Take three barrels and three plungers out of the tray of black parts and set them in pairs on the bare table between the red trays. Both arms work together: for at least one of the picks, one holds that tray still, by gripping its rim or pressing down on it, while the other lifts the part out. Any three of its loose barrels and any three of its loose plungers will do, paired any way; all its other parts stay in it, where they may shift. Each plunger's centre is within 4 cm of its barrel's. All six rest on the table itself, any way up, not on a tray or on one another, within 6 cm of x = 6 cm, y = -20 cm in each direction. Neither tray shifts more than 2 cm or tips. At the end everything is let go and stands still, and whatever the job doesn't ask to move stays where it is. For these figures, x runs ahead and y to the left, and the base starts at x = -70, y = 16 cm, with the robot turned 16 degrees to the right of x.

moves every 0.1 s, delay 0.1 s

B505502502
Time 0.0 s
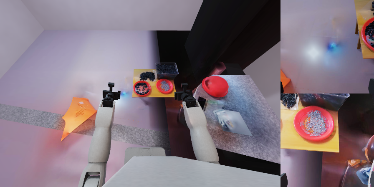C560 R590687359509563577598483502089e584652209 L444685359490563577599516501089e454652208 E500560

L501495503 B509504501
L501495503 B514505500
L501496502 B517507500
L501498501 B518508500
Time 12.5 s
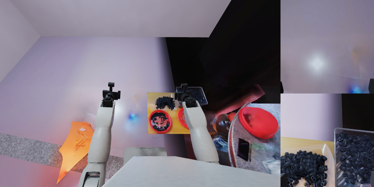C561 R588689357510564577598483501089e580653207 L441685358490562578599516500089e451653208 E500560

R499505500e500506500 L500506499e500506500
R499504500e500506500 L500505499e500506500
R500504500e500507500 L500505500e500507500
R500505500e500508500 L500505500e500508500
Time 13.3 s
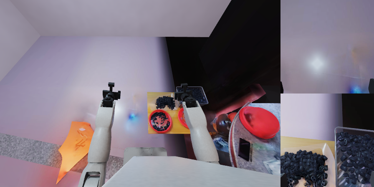C560 R588688359510563577598483502089e581652209 L442685359490562577599516501089e452652208 E500560

R500503500e500506500 L500503500e499506500
Re500506500 L500503500e500506500
Re500506500 L499503500e500506500
R499502500e500506500 L500503500e500506500
R499502500 L500503500
R500502500 L500503500
L500502500
R500502500
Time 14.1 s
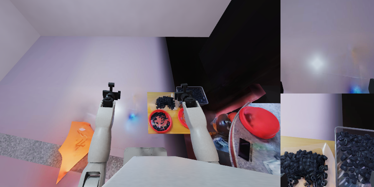C560 R588688359510564577598483502089e581652209 L442685359490563577599516500089e452652208 E500560

R500502500
R500502500
R500502500
R500502500
R500502500
R500503500
R500503500
L500502500
L500502500
R496506494498500500500 L505506496498500499460
R491511488497500501500 L511510491496500499460
R482521474494501502500 L523518483492500498460
R476529463491501502500 L534524476489501497476
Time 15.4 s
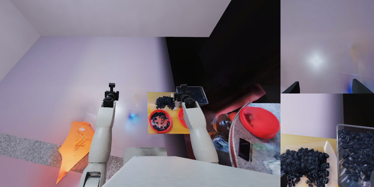C560 R587690357509565575599483502089e580652207 L444687357490566575599515500047e454652208 E500560

R468537453488501503500 L543530469487501495492
R466539449487501504500 L546532466485500494500
R466539448487502504500 L548534464484499492500
R466538448487502505500 L550533465485499492500
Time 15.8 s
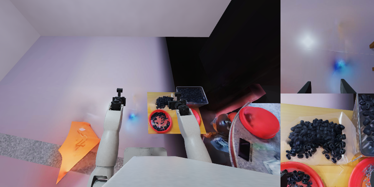C560 R575702339507576564599488503089e572651197 L460698345495579561600508497030e462652203 E500560

R465538448488502506500 L550533465485498491500
R466536446487503506500 L550532461484498490500e450483501
R470528451488503505500 L550527461483498490500e434490505
R472523458490502505500e490490481 L548531458481498489500e435497508
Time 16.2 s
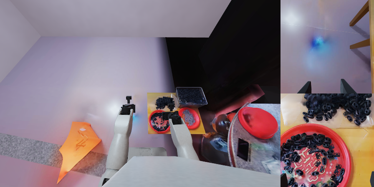C561 R562722318504586550600495500089e562650185 L481714332506588547600494498030e469652199 E500560

R480517471493502504500e501494487 L538538456479496491500e455498509
R490512481496501502500 L547543450478497489500e478498504
R503505491 L551543451480497488500e495498502
R505501496 L545538461484497489500
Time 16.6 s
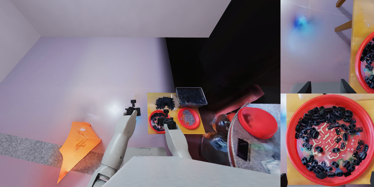C561 R552727307499590543600502499089e559647181 L493722321515594532598483505030e459651201 E500560

R504498500 L529529478490497493500
R504498500e515499501 L523524488492497494500
R504498500e518499501 L524523491493497492500e497499515
R505498500 L524523494493496492500e491499519
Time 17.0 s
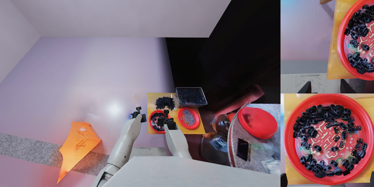C561 R552728307500591542600501499089e561648180 L508735310526595517595472513030e463651202 E500560

R503498500 L514526497494497494500
R497498500 L504529502494496496500
R496498500e513499502 L511529502495497495500
R498498500e515499502 L514530503496498496500e497497530
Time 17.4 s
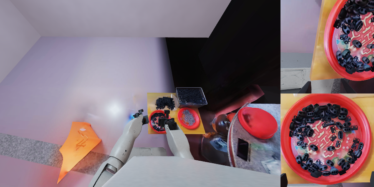C561 R553728306500591542600500499089e564648180 L514747308534594510591465520030e462651209 E500560

R504498500 L515522504e494496528
R507497501 L505515507
R498498500 L493507509
R495498500 L496501505
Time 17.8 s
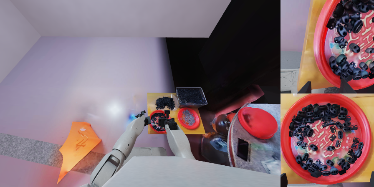C561 R554728306501591542600500499089e567648180 L520755309538592508590462523030e463651218 E500560

R498498500
R501498500
R501498499 L500498499
R500498500 L500498500
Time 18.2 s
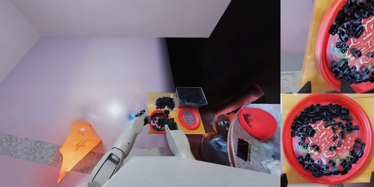C561 R554728307500591542600500499089e568648181 L520755310537592508590462522030e463651219 E500560

hold
R499498499
R500498500 L499498500
L499498500
R500498500 L500498500
R500497500 L500498500
R500497500 L500498499
L500498500
R500505501498492500495 L501508501500501500500
R499513502496485500495 L502518504501503500500
R507514504496483498495 L504528504500504501500
R514511506497485497495 L507529510
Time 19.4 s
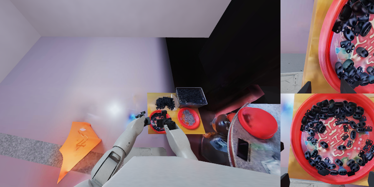C561 R550731306493592539599503512084e575648184 L520762308538592507590462520030e463650223 E500560

R510506504498488498495 L508522511501502501500
R505507504497486498495 L512513509
R504510504496483498495e544493530 L511509507
R504512504496481497495e547491536 L507505504499499500495
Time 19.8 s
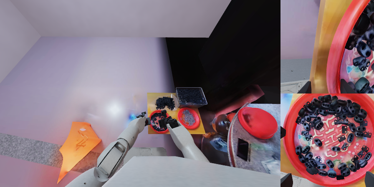C561 R551736307487593533595502532076e589648192 L522772310537593507591462517030e468648233 E500560

R515511509497481496495 L503500502499500500495
R518510512498481495495 L502497502500500500495e495497505
R513509511498481496495 L502496503500500500495e494497504
R507509509497481496495 L499496504500499500495
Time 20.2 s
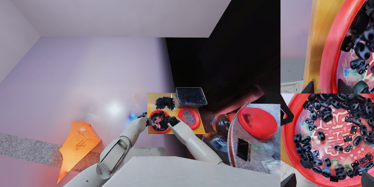C561 R553742307482596523582502557069e604645205 L525773310538592506591462517023e470647236 E500560

R507510509497482496495 L495497506501500501495
R507509511499482496495 L500497501500500500495
R507508511499482496495 L503498498500500499495
R509509510498482496495 L501498499500500500495
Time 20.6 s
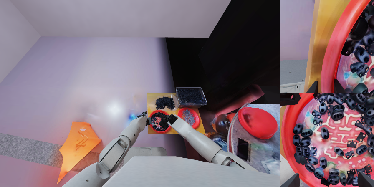C561 R552748307481597513564502577061e611642219 L524773311537593506591462517016e470647237 E500560

R508509511498482496495 L501498500500500500495
R506508512499482495495 L500498500500500500495
R504508511500482495495 L500498500500500500495
R503509509500481496495 L500498500500500500495
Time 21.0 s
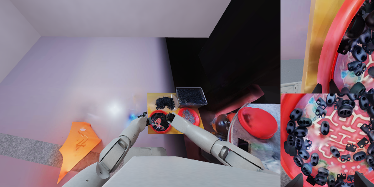C561 R554754308484599505541502591054e613639231 L525773311538592506591462517007e470647237 E500560

R502510508499481496495 L499498500500500500495
R502510508499482496495 L499498500500500500495
R497508509500482496495 L499498500500500500507
R496509508500481496495 Le494498503
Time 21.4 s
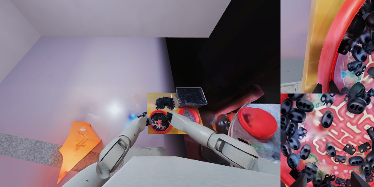C561 R557760309490600500515501599046e611637240 L524773311538592506591462518007e470647237 E500560

R495510507500481496495 Le494498503
R496510507501482496495 L497498501
R497509506501482496495 L499498501
R497509504500482497495 L501498499
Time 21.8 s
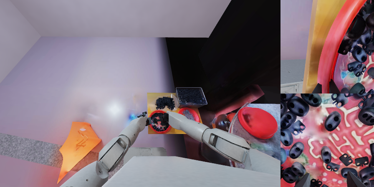C561 R557765310496600499488501599039e607637247 L524773311538592506591462517007e468647238 E500560

R496508504500484497500 L502498500
R496505504501488497500 L501498499
R495504503501497499500 L502497500
R496504501500504500500 L501498500
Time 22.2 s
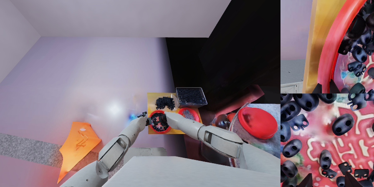C561 R557769311501600499469501595035e602637251 L524773311537593506591462517007e468647238 E500560

R497503500500505500500
R496502499500505500500 L501498500
R496504497500506501500 L501497501
R496504497500507500500 L501497500
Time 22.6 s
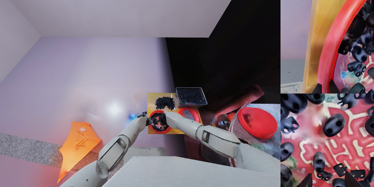C561 R557770312500600500475500597035e600638251 L524773311537593506591462517007e468647238 E500560

R497504497499507500500 L500498500
R496501498499504500500
R495499499
R497498500 L501497501
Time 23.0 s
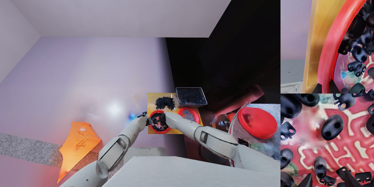C561 R557772312501600499483501598035e598639250 L524773311537593506591462517007e468647238 E500560

R497498500 L501497501
R496498500 L500498500
R496498499 L500498500
R498498500 L500498500
L500497501
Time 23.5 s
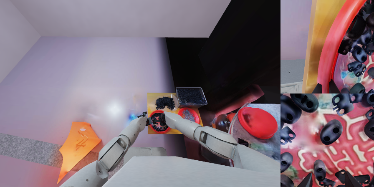C561 R556772312500600499483501598035e597639250 L524773311537593506591462517007e468647238 E500560

L500498500
hold
L500498500
L501497501
L501497500
L500498500
R500498500
R500498500
R500498500 L501497500
R500500495500503501500 L500498500
R501502490499506501500
R502504490498507501500
R501505494499507500500 L501497501
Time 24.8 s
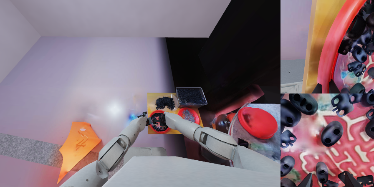C561 R556773310499600498488502599035e597639249 L524773311537593506591462517007e468647238 E500560

R501504500500507500500 L500498500
R499503501500507500500 L500498500
R498501501500507500500 L500498500
R498500501501507500500 L500498500
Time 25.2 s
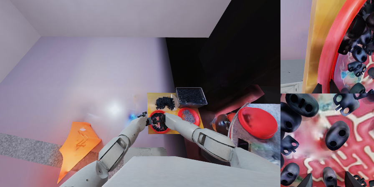C561 R557775310499600497498503600035e594641247 L524773311537593506591462517007e468647238 E500560

R499500499500504500474 L500498500
R500500497500501500474 L500498500
R500499499500500500487 L500498500
R501498499 L500498500
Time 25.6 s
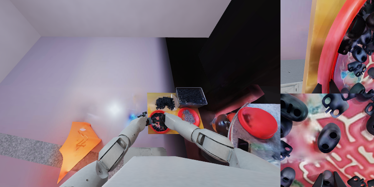C561 R556776310499600498503502600011e593641247 L524773311537593506591462517007e468647238 E500560

R500494499 L500498500
R500489499 L500498500
R500482500 L500498500
R507478500 L500497500
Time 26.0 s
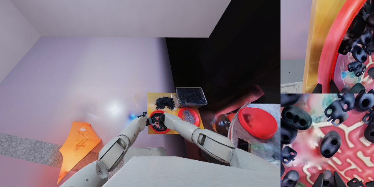C561 R554773310499600498503502600011e595641247 L524773311537593506591462517007e468647238 E500560

R508479500 L500497501
R507482500
R504490500
R503495500
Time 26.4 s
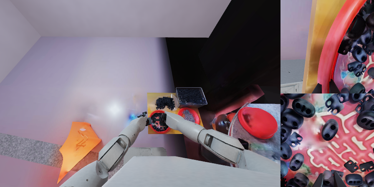C561 R555766310499600498503502600011e602639246 L524773311537593506591462517007e468647238 E500560

R504498499
R502498499
R503498500
R503498500
R502498500
R502498500
R502498500
R501498501
R500498500
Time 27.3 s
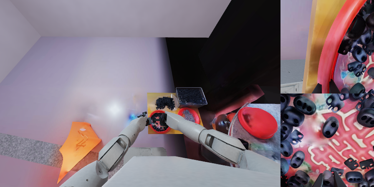C561 R555766310499600498503502600011e603639245 L524773311537593506591462517007e468647238 E500560

R499498500
R500498500
R509497497
R518496493500501500500
R538496487
R552497482500502500500
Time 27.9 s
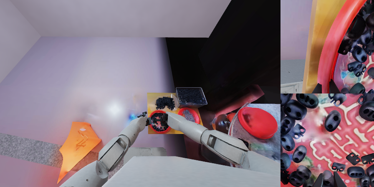C561 R558765308498600498503502600011e607638244 L524773311537593506591462517007e468647238 E500560

R561497480500503499500
R562497479501503498500
R557496480
R553495480500501500500
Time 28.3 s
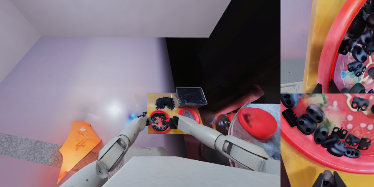C561 R581765301500600499507501600011e621634237 L524773311537593506591462517007e468647238 E500560

R550496482
R549498484501502500500
R540502486
R532505487
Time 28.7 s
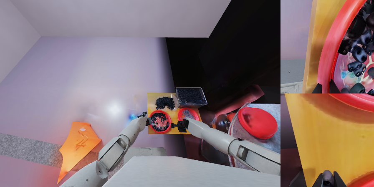C561 R599764295499600499508501600011e630629231 L524773311537593506591462517007e468647238 E500560

R522511491500501500500
R513514495
R503515498
R497515499
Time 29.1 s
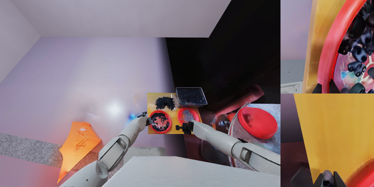C561 R610769291500600499510501600011e631629229 L524773311537593506591462517007e468647238 E500560

R494513500
R494511501
R496508501
R498506501
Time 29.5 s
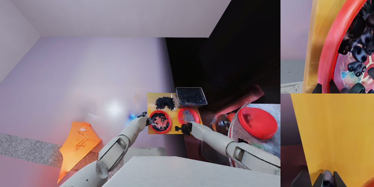C561 R609774290499600499510501599011e627632230 L524773311537593506591462517007e468647238 E500560

R497502502501500500521
R496499503501500500521
R497498502500500500514
R497498502
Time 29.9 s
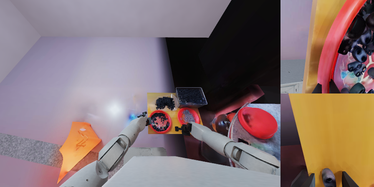C561 R610776290500600499510501599030e625633230 L524773311537593506591462517007e468647238 E500560

R496498502
R496498502
R497498501
R499498501
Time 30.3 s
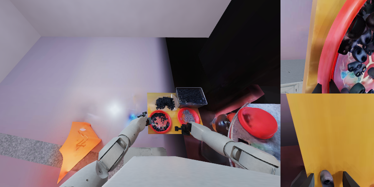C561 R609776291499600499510501599030e625633230 L524773311537593506591462517007e468647238 E500560

hold
hold
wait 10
R500488500 L500498500500500500532
R499478500 L500498500500500500532
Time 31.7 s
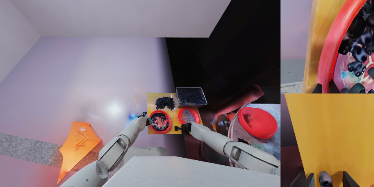C561 R608775291499600499510501599030e626632230 L524773311537593506591462517012e468647238 E500560

R496474501 L501498500500500500521
R501476502 L502498500
R492481504500502499500 L496490498
R481484505 L489481498
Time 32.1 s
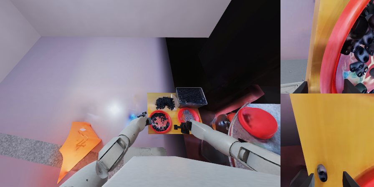C561 R605767293500600500510500600030e631629229 L523773311537593506591463517037e467647237 E500560

R472489507 L481474496
R467493508500501501500 L472475492
R468496508 L471477489
R466497511501502501500 L473477490
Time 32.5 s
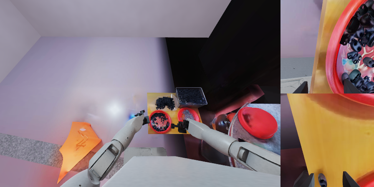C561 R596764294500600499512501599030e629630230 L516763311537593507591463517037e456649229 E500560

R464497512 L476475492e464497482
R461498511 L476473493e463495485
R474498509 L481483496
R474498509500501500500 L483489500
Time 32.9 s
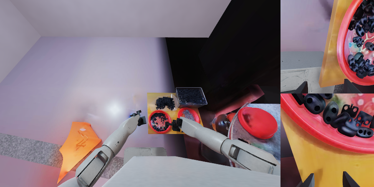C561 R582764299499600500513500599030e623633232 L508754309538592507591462517037e444649222 E500560

R472499508499502499500 L488491496
R467499510500502500500 L491487493e479494496
R471498509 L494491495e480494501
R470498509 L493496500
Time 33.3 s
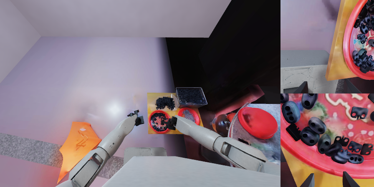C561 R572764302500600499516501599030e616636236 L505750306538592506591461517037e439649220 E500560

R470499509500502500500 L492497506
R467499512 L499497504
R473498509 L500498501e491495507
R470497509 L501498500e489494509
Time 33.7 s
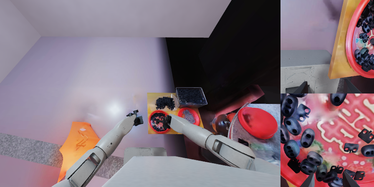C561 R561765305500600500517500599030e609639239 L503750307537593506591462517037e435648220 E500560

R473499508500501500500 L499497503
R475500508 L494497505
R477499507500501500500 L500498500
R481502505 L502499496
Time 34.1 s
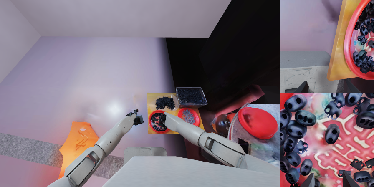C561 R551765308500600500518500598030e601641242 L502749308537593507591462517037e433647222 E500560

R487505504 L502499497e490494507
R491507503500501500500 L500498499e489494508
R493505503e485502500 L496497504
R496504502500504500500 L497497505
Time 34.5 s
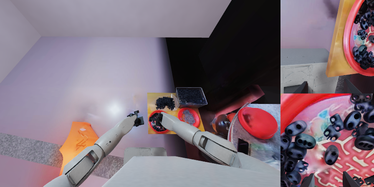C561 R546768309500600500519500598030e595642243 L503750307538592506591462517037e432646224 E500560

R497505500500506500500 L502498499
R499504497499505500500 L503499496
R500504495499505500500 L502499497e493495506
R500505496500507500500 L501499498e492494507
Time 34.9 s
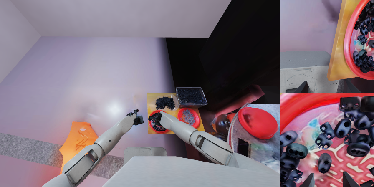C561 R545769311500600500524500597030e590643243 L503749308537593507591462517037e431646225 E500560

R501504498500508500500 L497497502
R499504497499507500500 L497496506
R499502497500504500500 L500498501
L502499497
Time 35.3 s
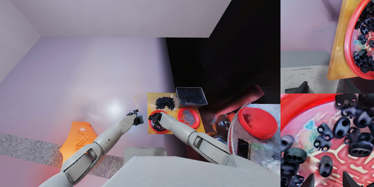C561 R545771311500600500533500594030e588644242 L502749308537593507591462517037e429645226 E500560

R501499498 L502499496
R501499499 L500498499
R502498499
R501498500
